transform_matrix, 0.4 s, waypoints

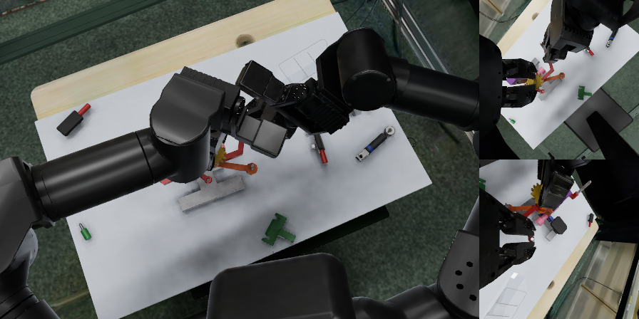R 448 -114 123, 40 37 -84, 69 -73 0, 16. L 394 -25 179, -2 2 -100, -70 71 3, 16. Camera 131 40 1046, 25 -12 -96, -39 -92 1
right matrix: 0.609 0.686 0.398 0.448 0.578 -0.727 0.369 -0.114 0.543 0.005 -0.840 0.123; gripper: 0.016
left matrix: -0.715 -0.699 -0.021 0.394 -0.699 0.715 0.017 -0.025 0.004 0.027 -1.000 0.179; gripper: 0.016

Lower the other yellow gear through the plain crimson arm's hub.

right matrix: 0.609 0.681 0.406 0.451 0.577 -0.732 0.363 -0.118 0.544 0.013 -0.839 0.124; gripper: 0.000
left matrix: -0.710 -0.704 -0.014 0.397 -0.704 0.710 0.014 -0.025 0.000 0.020 -1.000 0.177; gripper: 0.000
